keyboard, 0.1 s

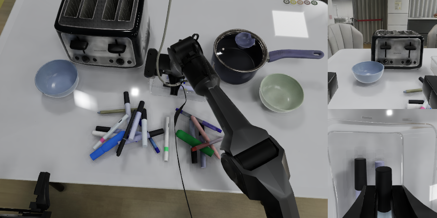R 31 619 410, -8 92 37, 16 -36 92, 12. L -296 499 79, 5 -4 100, 100 5 -5, 88. Camera 692, 0 91 42, 100 0 0

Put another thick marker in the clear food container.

R> f3 w1 x12
